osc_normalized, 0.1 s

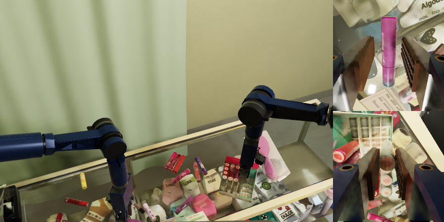R 499 -216 114, -2 1 -100, -94 35 2, 16. L 411 166 34, 0 0 -100, 98 -21 0, 27. Camera -120 30 936, 76 0 -65, -1 -100 -2

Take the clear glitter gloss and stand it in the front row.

[0.006, -0.001, -0.011, 0.000, 0.000, 0.000, 0.77, 0.001, 0.000, -0.007, 0.000, 0.000, 0.000, 0.26]
